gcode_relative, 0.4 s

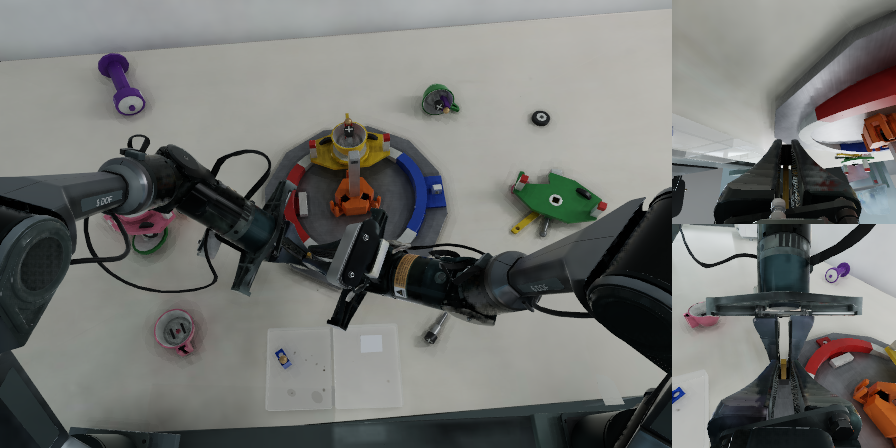R 250 41 77, 40 82 -41, 91 -40 8, 14. L 262 65 48, -19 -62 -76, 92 -39 9, 11. Camera 2 0 695, 43 2 -90, -4 -100 -4

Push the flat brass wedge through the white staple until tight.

T1 G91 G1 X14.5 Y-39.0 Z22.3 A-0.9 B-1.0 C-5.3 S12.3
T2 G91 G1 X-1.3 Y-4.3 Z2.1 A2.0 B-1.9 C-3.9 S0.0
